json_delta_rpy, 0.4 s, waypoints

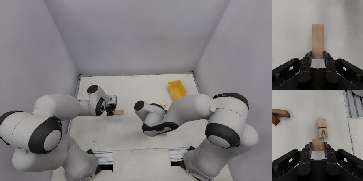R 232 -106 94, -6 -36 -93, -100 9 3, 28. L 344 204 131, 2 -23 -97, -100 0 -2, 28. Camera -151 49 1168, 55 -2 -84, -3 -100 1

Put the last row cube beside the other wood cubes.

{"right": {"position": {"x": -23.6, "y": 6.6, "z": -19.0}, "rotation": {"roll": -0.6, "pitch": -1.5, "yaw": 5.0}, "grip": 0.00}, "left": {"position": {"x": -0.2, "y": 0.5, "z": 0.1}, "rotation": {"roll": 0.0, "pitch": 0.2, "yaw": -0.1}, "grip": 0.00}}
